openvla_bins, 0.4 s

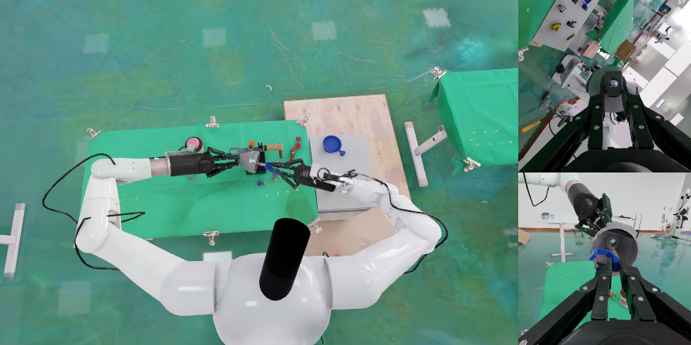R 49 -20 1031, -97 -25 3, 25 -94 23, 12. L -86 -44 1028, 91 -10 39, 14 -83 -54, 22. Camera 1415, 0 -30 -95

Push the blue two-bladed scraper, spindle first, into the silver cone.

116 126 130 128 128 128 0 128 128 128 128 128 128 0
